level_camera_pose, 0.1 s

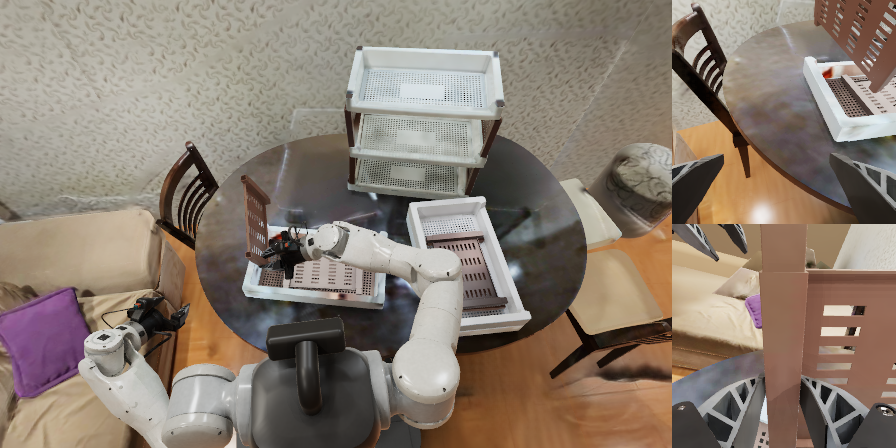R -242 1064 590, -88 47 -2, -14 -23 96, 22. L -488 1058 453, 25 59 77, 96 -3 -30, 80. Camera 1256, -2 82 57, 100 2 0
R439766397412547498486477596022 L378764363525559577596497470080

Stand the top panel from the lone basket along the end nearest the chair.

R428767393406534504501490600000
